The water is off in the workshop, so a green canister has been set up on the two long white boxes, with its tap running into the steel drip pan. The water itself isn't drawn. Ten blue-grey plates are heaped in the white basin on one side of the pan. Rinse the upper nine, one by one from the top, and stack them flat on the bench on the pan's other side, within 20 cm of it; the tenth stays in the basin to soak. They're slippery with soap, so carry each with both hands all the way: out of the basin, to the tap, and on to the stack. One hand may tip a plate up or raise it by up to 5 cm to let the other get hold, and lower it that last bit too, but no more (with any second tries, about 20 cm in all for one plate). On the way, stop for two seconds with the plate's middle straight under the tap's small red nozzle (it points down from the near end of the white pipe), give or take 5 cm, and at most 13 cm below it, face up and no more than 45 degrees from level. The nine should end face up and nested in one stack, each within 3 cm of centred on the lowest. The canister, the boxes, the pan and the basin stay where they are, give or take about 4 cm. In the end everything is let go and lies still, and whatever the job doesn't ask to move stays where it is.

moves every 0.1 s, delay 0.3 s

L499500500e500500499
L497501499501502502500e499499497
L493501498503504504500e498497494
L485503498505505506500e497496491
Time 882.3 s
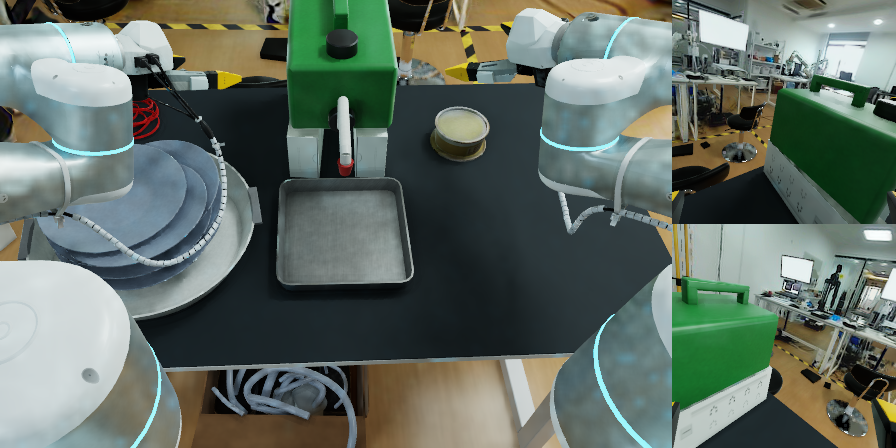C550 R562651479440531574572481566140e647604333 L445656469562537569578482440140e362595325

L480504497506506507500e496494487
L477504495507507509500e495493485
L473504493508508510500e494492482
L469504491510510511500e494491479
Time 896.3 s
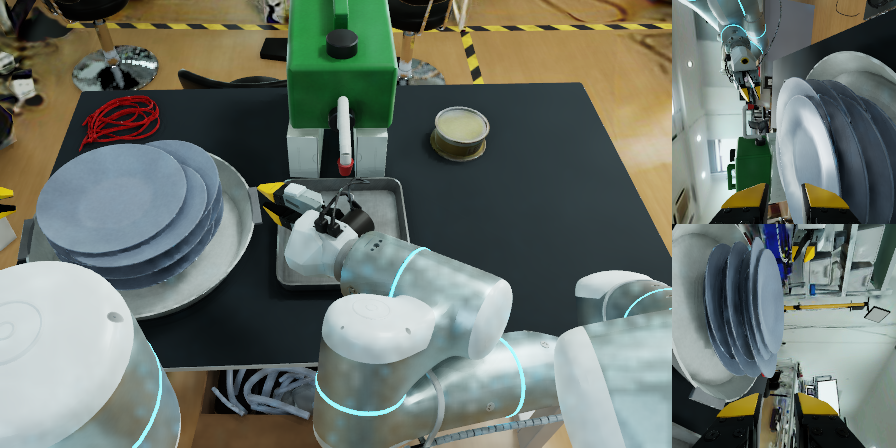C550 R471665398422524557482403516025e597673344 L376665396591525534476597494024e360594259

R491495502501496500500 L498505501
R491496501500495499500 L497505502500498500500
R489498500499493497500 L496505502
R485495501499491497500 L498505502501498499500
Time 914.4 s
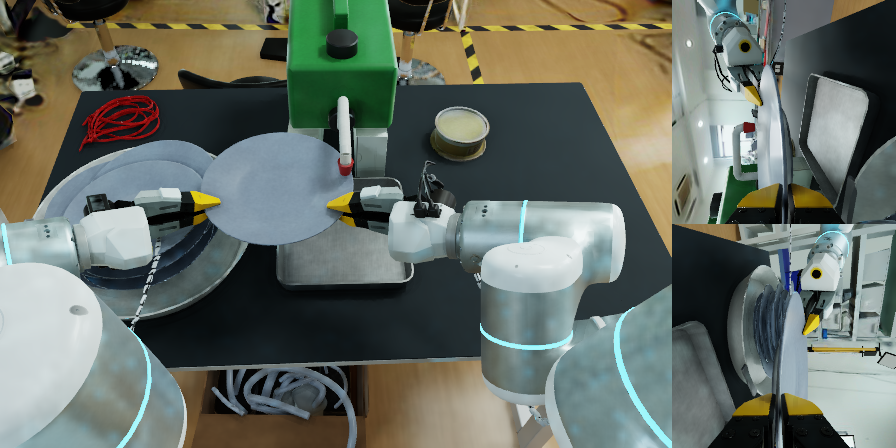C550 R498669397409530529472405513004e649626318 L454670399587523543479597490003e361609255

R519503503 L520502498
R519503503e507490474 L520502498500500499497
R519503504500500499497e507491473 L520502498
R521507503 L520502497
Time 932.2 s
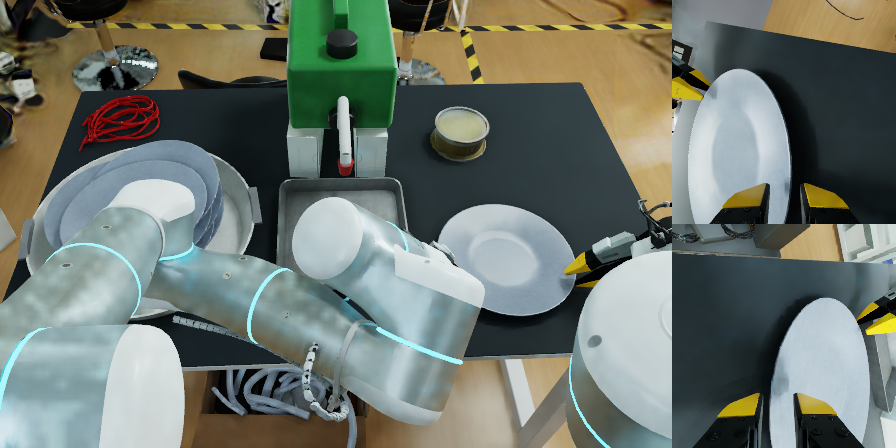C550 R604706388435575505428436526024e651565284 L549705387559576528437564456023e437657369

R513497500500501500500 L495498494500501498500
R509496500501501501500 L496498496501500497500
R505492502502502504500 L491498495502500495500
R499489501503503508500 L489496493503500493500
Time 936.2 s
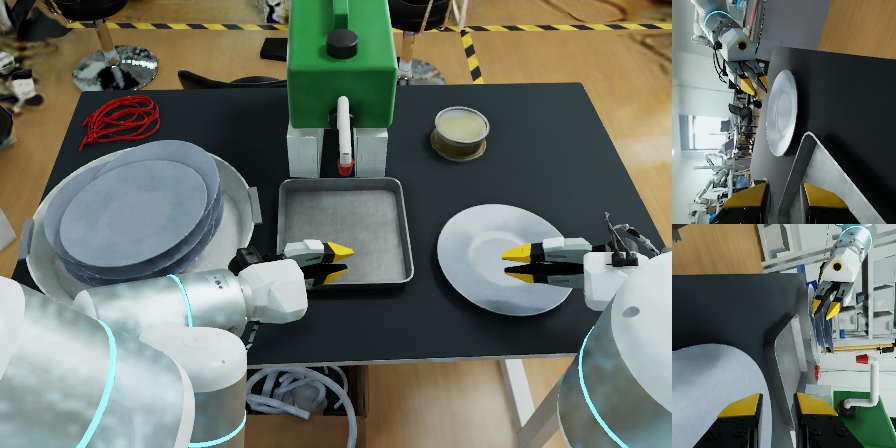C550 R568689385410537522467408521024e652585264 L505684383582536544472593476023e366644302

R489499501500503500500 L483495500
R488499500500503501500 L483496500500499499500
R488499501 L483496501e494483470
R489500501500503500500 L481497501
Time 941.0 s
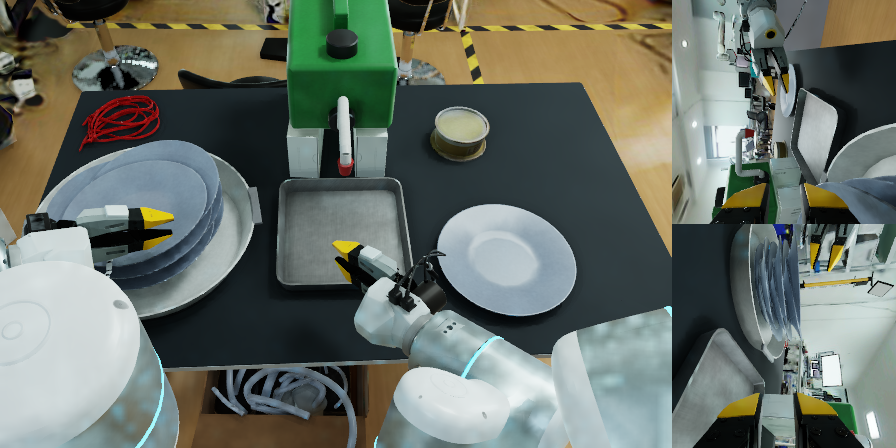C550 R500680383431524568487403520024e615679280 L438667386587526542477596487023e368590240

R484503500 L487505500
R484502501 L484505501500500500500
R485503500 L483503501
R485503500500500498500 L483502502500500499500e497489509
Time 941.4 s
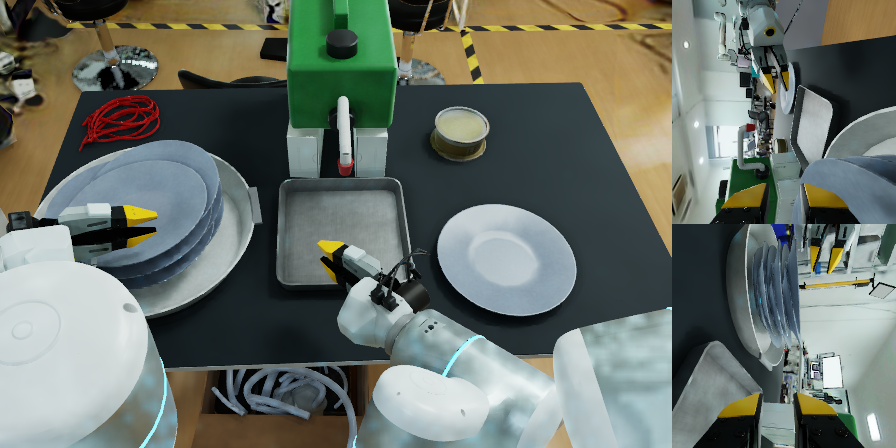C550 R494679383431524568486403520024e608684288 L431667387587526542477597488023e368586242

R484503500499499497500e482508523 L483503502e497488511
R483502501499497498500 L485506500
R484499501500497498500 L487506500500501500500
R486500500499498498500 L484505501
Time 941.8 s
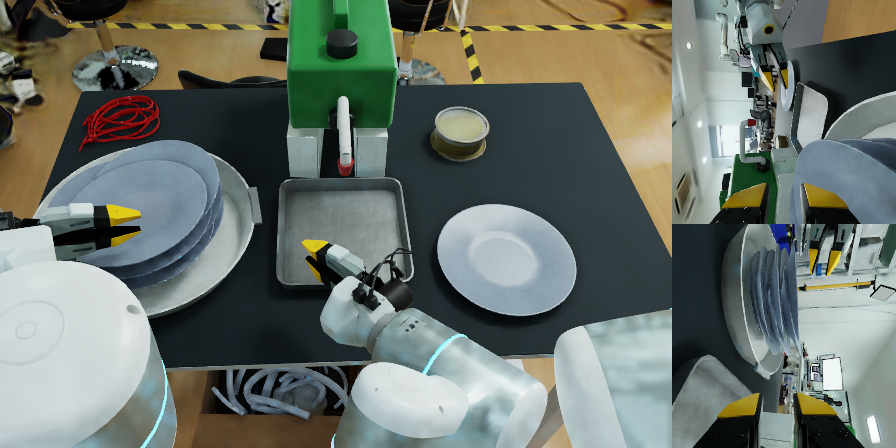C550 R488679383431525568484403520024e601688294 L424667388587524543478597490023e367585244

R483500500499497498500 L483505501
R484500501500497498500 L484504502e497493509
R485499501500497498500 L484503502500500499500e497492510
R485501500499498498500 L485505500
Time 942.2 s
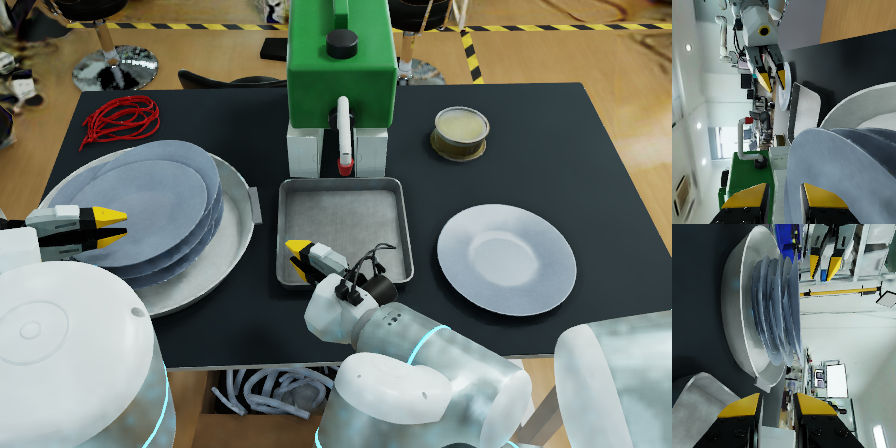C550 R481678382429528565482404521024e596690303 L419669388588524542478597490023e366583246

R485500501499498498500 L485506500
R484501501499498498500 L484506501
R485501502500498498500 L484505501
R485501501500497498500 L484504501500500500500
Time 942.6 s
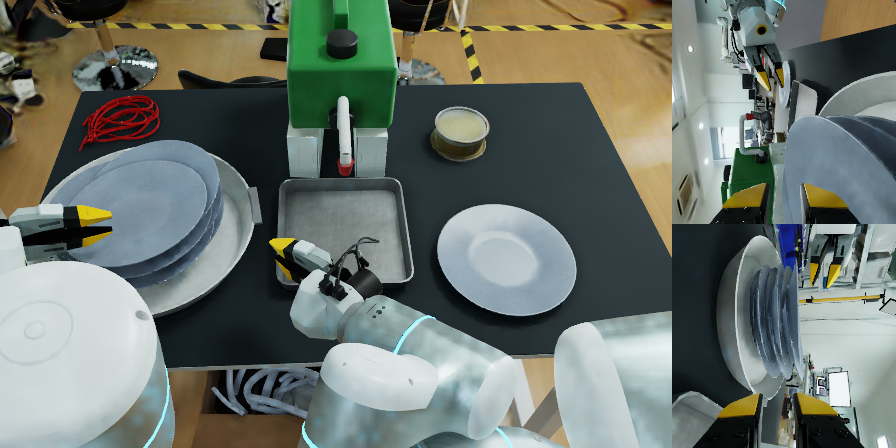C550 R475677382427529562479404521024e590691311 L413669389588523542478597491023e366581248

R486503501499497498500 L484504501
R486501501499498498500 L484504502
R485500501500498498500 L484504502500500499500e496498509
R484501501500498498500 L484504502e496498510
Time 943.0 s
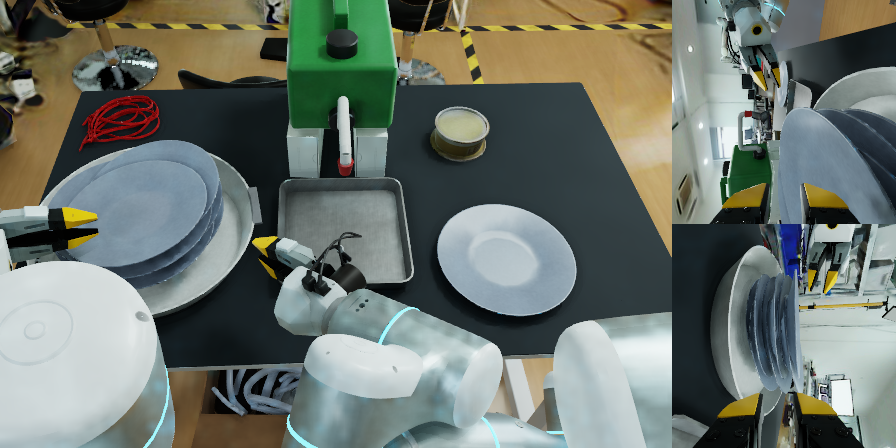C550 R470677382425531559478405521024e585691316 L408670389588524541478597491023e365581249

R486503502 L485506501
R486502502 L485506501
R486503501 L484505501
R485503501 L484505501
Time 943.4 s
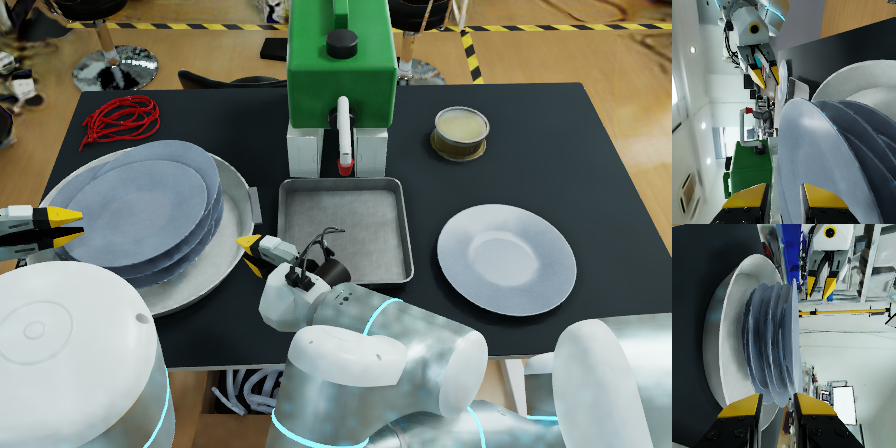C550 R463676382424532556476405521024e578691321 L401671390588522541479597492023e364581252

R485503501499500498500 L484505501
R486503501 L485505502
R488502501 L487504502
R489504501 L488503502
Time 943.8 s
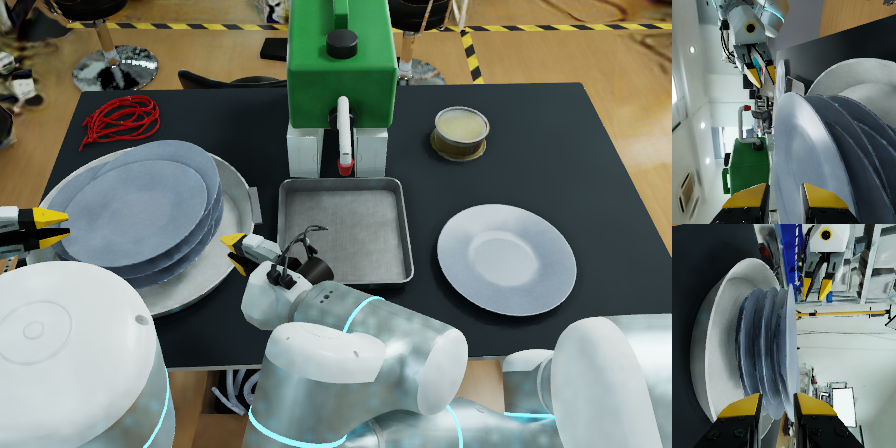C550 R457675381424532556475405521024e571692323 L396672390588523541479597491023e363582254

R490504501 L490503501501500500500
R493504502 L492503501
R494504501 L493502501
R494504501 L493502501
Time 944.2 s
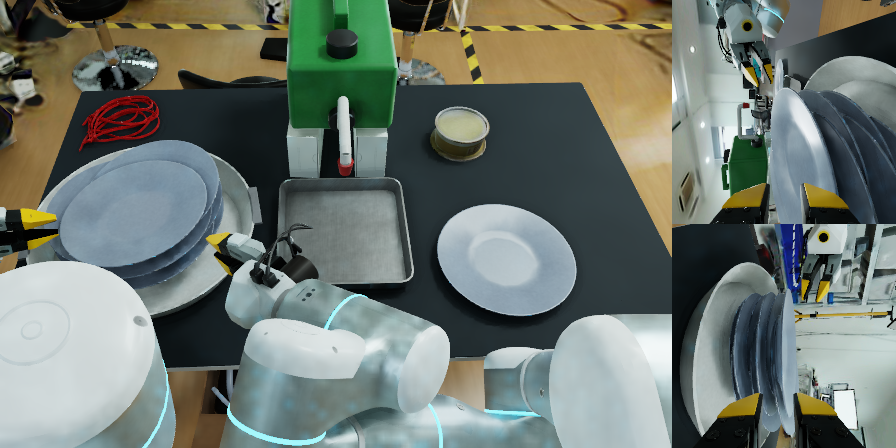C550 R452674381424533556475406521024e565692323 L391673391588523541479597491023e362582256

R493503501 L493502501
R494504501 L494502501
R494504501 L495502501
R495505501 L495502501
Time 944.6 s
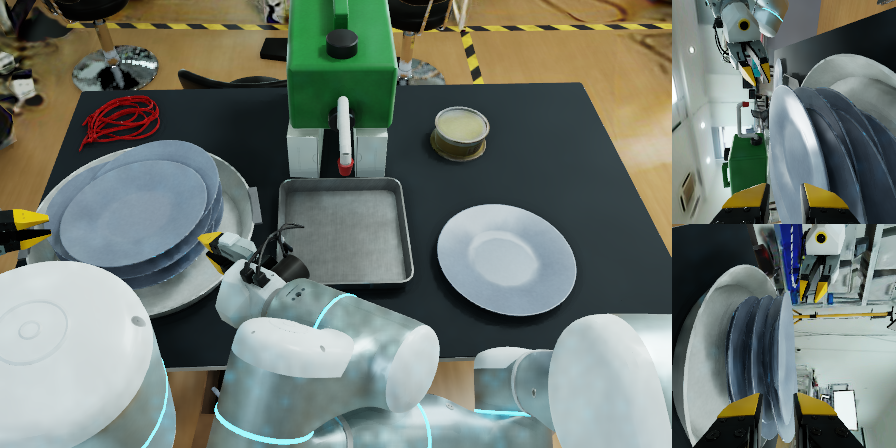C550 R450674381424533556475406521024e561693324 L388673391588523542479597492023e362583256

R496505501 L496501501
R496504501 L496501501
R496504501 L496501501
R496504501 L496502501
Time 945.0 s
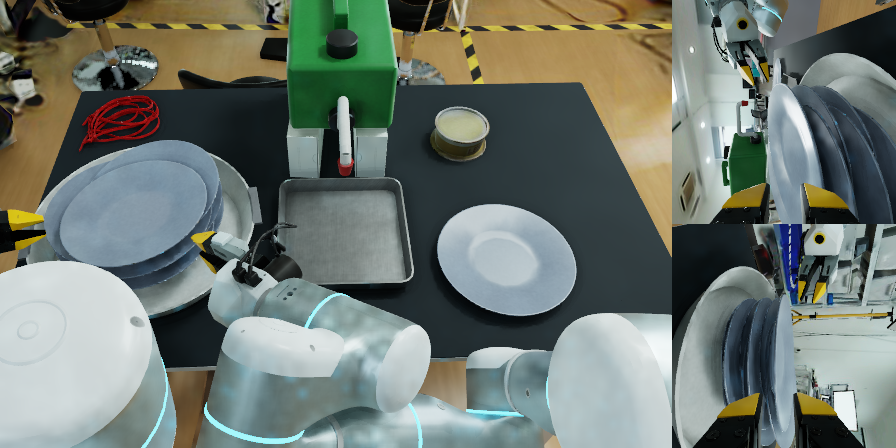C550 R447674381424533556475406521024e558693324 L385674391588523542479597492023e362584257

R497505502 L496502501
R496504501 L497501501
R496504501 L497501500
R496504501 L497501500
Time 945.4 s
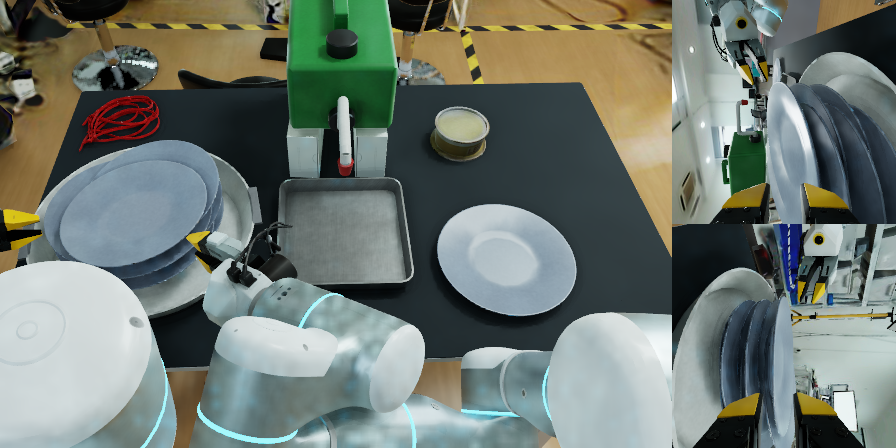C550 R446673381424533556475406521024e557693324 L384674391588523542479597492023e361584258

R497505501 L496501501
R496504501 L496502501
R497504501 L497501501
R499505501
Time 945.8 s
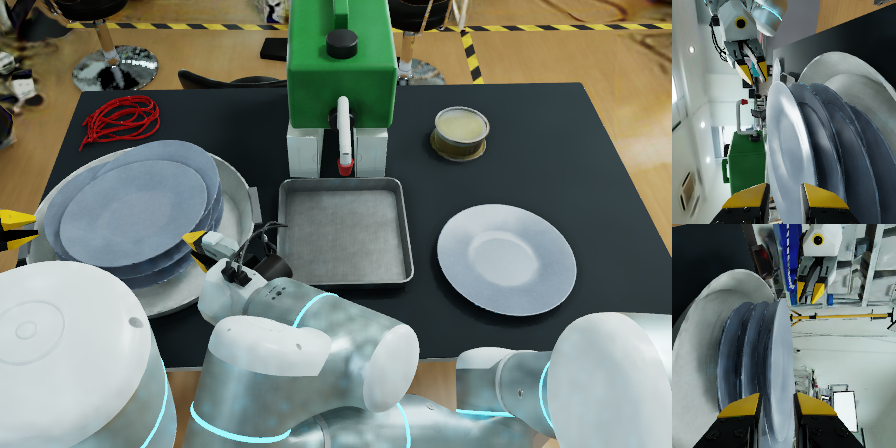C550 R444673381424533556475406521024e555693323 L382674391588523542479597492023e361584258

R500505501
R500505501
R500505501
R501505502
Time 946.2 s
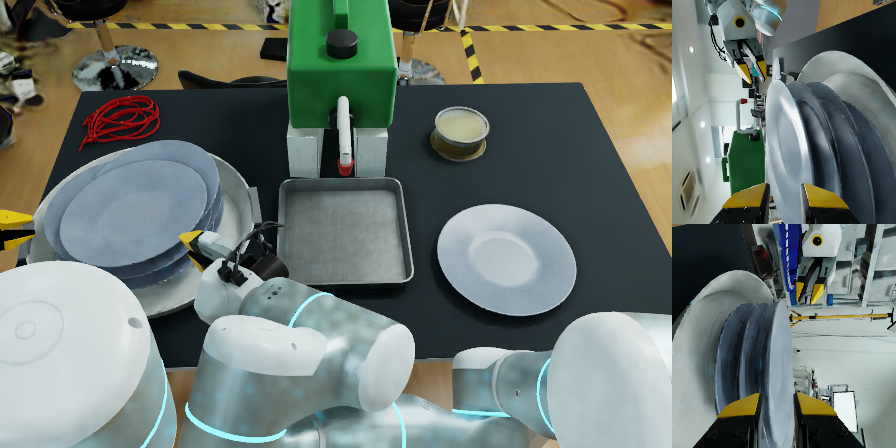C550 R443673381424533556475406521024e554693323 L381674392588523542479597492023e361585259

R501504501
R501503501
R501503501
R500503501
R500502501
R500503501
R500502501
R501502501
R500502501
R501503501
R501502501
R496504504
R492506507
R491507509
R492507509
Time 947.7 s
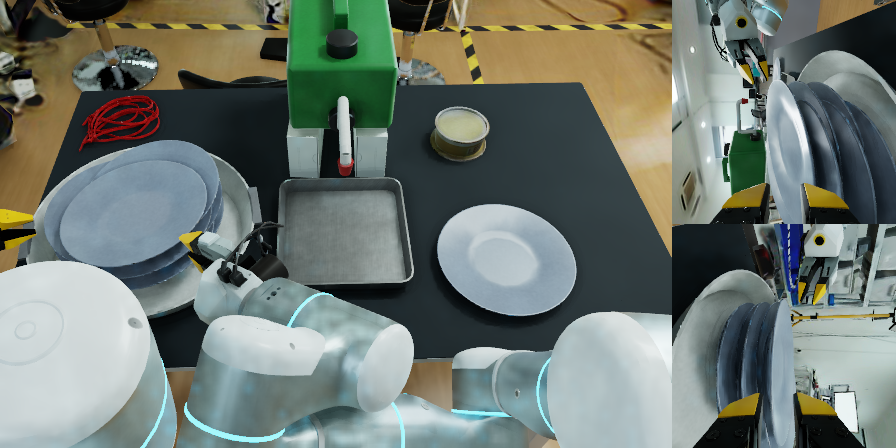C550 R443674381424533556474406521024e553693323 L381674392588522542479597492023e361585259

R493506509
R494505508
R495505508
R495505507
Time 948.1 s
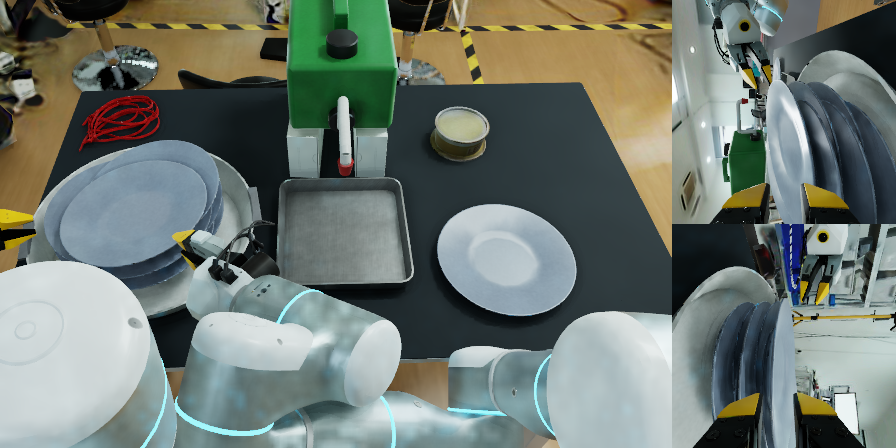C550 R439676383424533556474406521024e552692324 L381674392588522542479597492023e361585259

R495505506
R496504506
R496504506
R497504505
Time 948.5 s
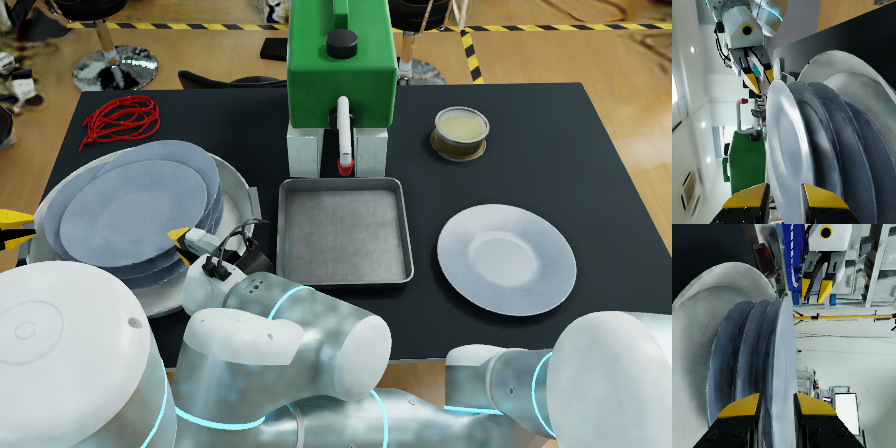C550 R437677385424533556474406521024e551692324 L381674392588522542479597492023e361585259

R497503505
R497503505
R497503505
R497504505
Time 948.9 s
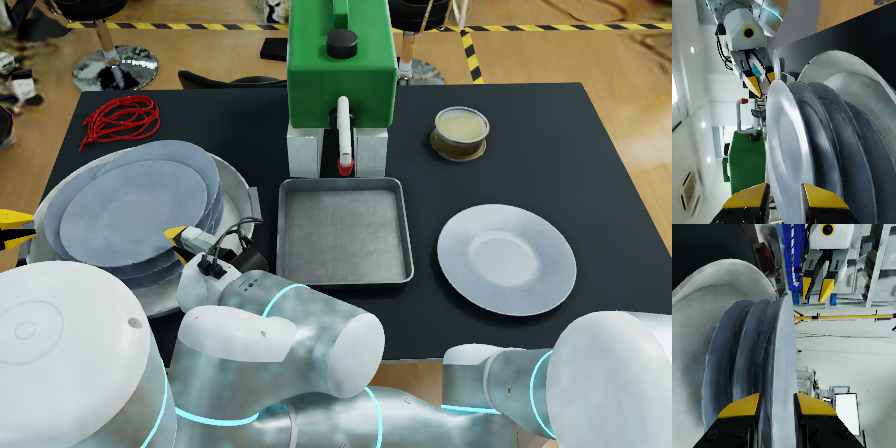C550 R435678386424533556474406521024e550692324 L381674392588522542479597492023e361585259

R497504505
R497504505
R497503505
R497503505
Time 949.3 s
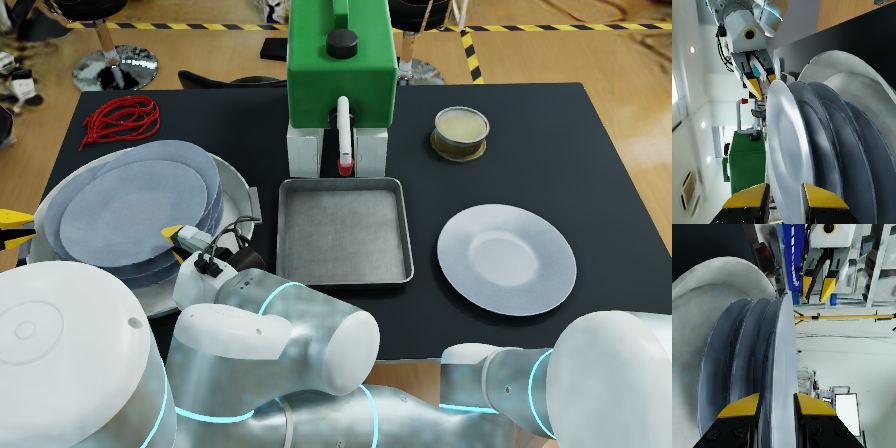C550 R434678387424533556474406521024e549692325 L381674392588522542479597492023e361585259

R497503505
R499503504
R500503503
R501502503
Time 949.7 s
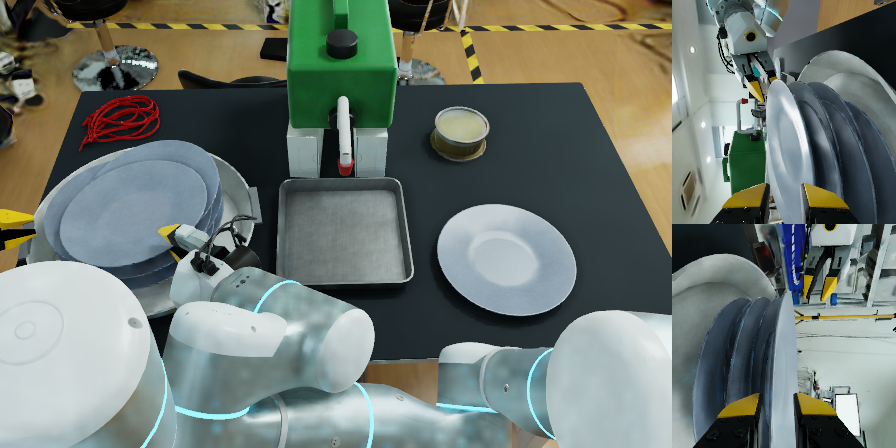C550 R433679388424533556474406521024e548692325 L381674392588522542479597492023e361585259

R501502502
R501502502
R501502502
R501502502
R501502502
R500502502
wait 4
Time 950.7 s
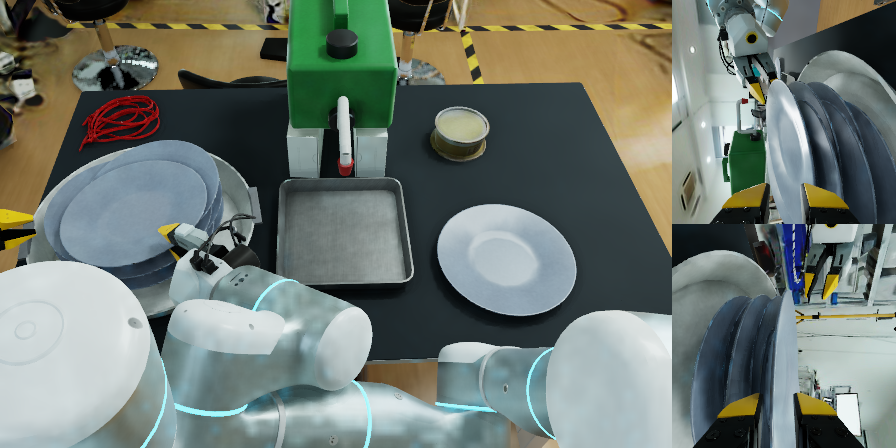C550 R432679389424534556474406521024e548692325 L381674392588522542479597492023e361585259

R500500500500499500476 L500500500500500500505
R500499500500499501476 L500500500500500500505
R501498500501500501488
R501496500
R500497499503500504500 L505501502
